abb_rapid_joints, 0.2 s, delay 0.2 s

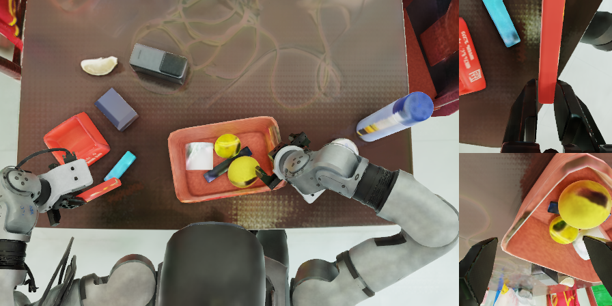R joints -123 -75 97 -30 -47 -53 33, 234 -94 132, 28 16 -95, -69 71 -8, 81. L joints -105 126 -103 -18 -31 27 -82, 132 296 109, -9 -32 -94, -86 -45 24, 13. Camera 144 4 849, 12 -1 -99, 3 -100 1
T_ROB_R: MoveAbsJ [-122.7,-75.1,97.0,-29.9,-46.8,-52.5,33.3], vmax, fine, tool0;
T_ROB_R: g_MoveTo 81.1;
T_ROB_L: MoveAbsJ [-105.3,126.4,-103.3,-18.0,-30.9,26.8,-82.3], vmax, fine, tool0;
T_ROB_L: g_MoveTo 13.3;

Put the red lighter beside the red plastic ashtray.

T_ROB_R: MoveAbsJ [-127.2,-37.7,86.4,-18.6,-53.5,-62.9,31.4], vmax, fine, tool0;
T_ROB_R: g_MoveTo 81.8;
T_ROB_L: MoveAbsJ [-92.2,123.5,-119.2,3.6,-35.4,-4.1,-56.3], vmax, fine, tool0;
T_ROB_L: g_MoveTo 0.0;
